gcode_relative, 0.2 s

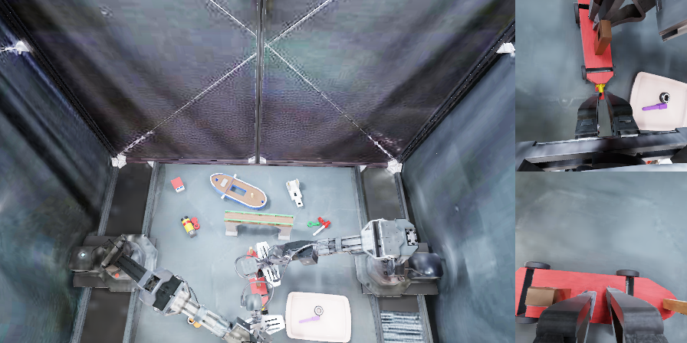R -29 2 43, -16 49 -86, 95 32 1, 9. L -159 -29 28, 53 -10 -84, 19 -96 23, 9. Camera -222 6 1251, 44 0 -90, 2 -100 1

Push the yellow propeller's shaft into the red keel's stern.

T1 G91 G1 X0.0 Y0.0 Z0.0 A0.0 B0.0 C0.0 S9.1
T2 G91 G1 X-3.2 Y-0.7 Z0.2 A0.2 B0.1 C-0.2 S0.0
